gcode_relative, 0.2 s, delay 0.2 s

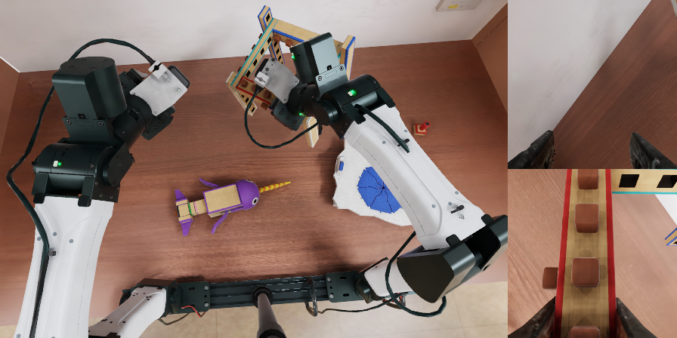R 409 -43 257, 51 36 -78, 78 -58 25, 31. L 391 197 353, 84 -11 -54, -49 -59 -64, 45. Camera 72 31 786, 32 -2 -95, -7 -100 0

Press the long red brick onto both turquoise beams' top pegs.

T1 G91 G1 X12.4 Y4.3 Z4.7 A8.9 B3.4 C-3.1 S0.0
T2 G91 G1 X0.0 Y0.0 Z0.0 A0.0 B0.0 C0.0 S45.6
